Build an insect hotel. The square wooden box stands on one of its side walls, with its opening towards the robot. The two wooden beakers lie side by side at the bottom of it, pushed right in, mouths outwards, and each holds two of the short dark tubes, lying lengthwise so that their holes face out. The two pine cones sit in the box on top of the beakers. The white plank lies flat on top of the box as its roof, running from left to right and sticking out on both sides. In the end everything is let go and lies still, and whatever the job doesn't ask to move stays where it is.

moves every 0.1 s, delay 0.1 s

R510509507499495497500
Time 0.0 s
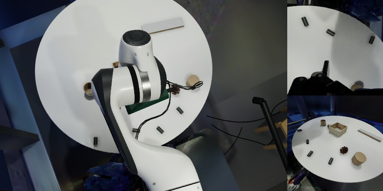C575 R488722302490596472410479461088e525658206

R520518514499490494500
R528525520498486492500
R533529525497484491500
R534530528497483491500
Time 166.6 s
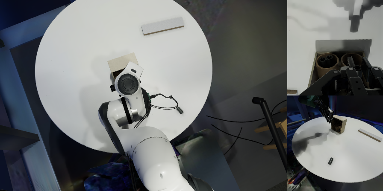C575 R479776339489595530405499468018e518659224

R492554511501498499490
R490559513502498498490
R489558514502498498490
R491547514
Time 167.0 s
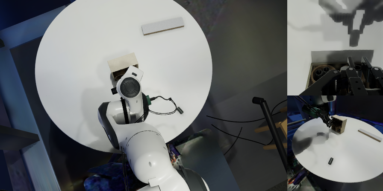C575 R478787339488595530406498467018e513661229

R494531513
R496516514
R495507517
R494504519
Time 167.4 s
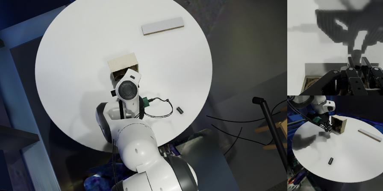C575 R477796340489595529406500466018e507664235

R493506521
R492509521
R492511522
R491512522
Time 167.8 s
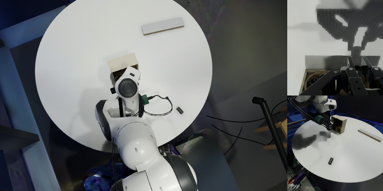C575 R476795343488594531406499466018e506665236

R491513521
R491512520
R492512518
R493512517
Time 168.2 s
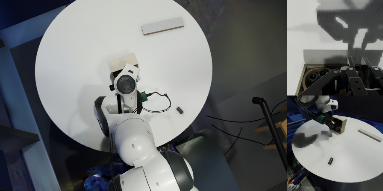C575 R475795347488594531406500466018e505666239

R493512517
R493511517
R494511514
R494511512
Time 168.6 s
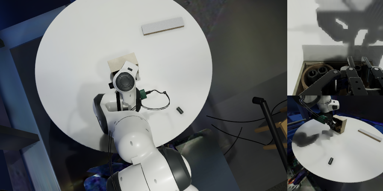C575 R474796349489594531406500466018e504667241

R495511509
R495511508
R495510507
R495510507
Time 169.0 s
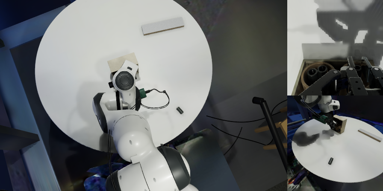C575 R474796350489594531406500466018e503668241

R496510507
R498508506
R499505504
R500501502
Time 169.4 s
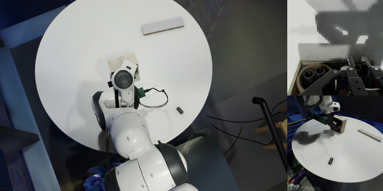C575 R473799351489595530406500466018e502669244

R500497500
R501497498
R501497498
R501497498
R501497498
R501497498
R501497498
R501497498
R501497498
R501498497500500500516
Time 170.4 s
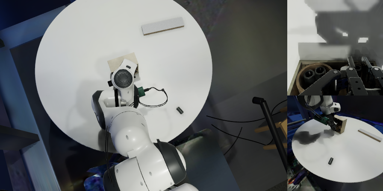C575 R473799352489595531406500466018e501670244

R501498497500500500516
R501500497500500500516
R501500497500500500509
R501501498
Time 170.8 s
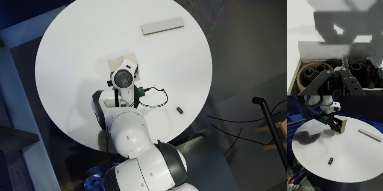C575 R473798352489594531406500466034e502669244

hold
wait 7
R504498489
R509495477
R521493470499498499500
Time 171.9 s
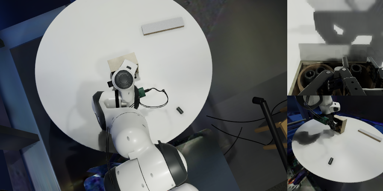C575 R473798352489594531406500466034e502669244

R532490466498496499500
R540487467498495498500
R532488476498496499500
R534489478498496499500
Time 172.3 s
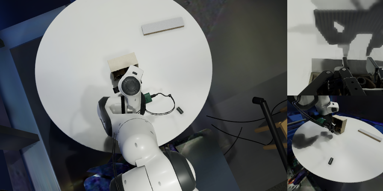C575 R481797343489595530407501463034e507665238

R535491478497495499500
R540492476496494498500
R534493480497495498500
R535491479497495499500
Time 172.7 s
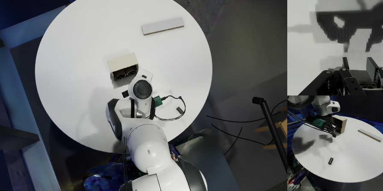C575 R492795338489595528409501460034e513662233

R536490477497494499500
R541490475496493498500
R534490479497495498500
R535489479497495498500
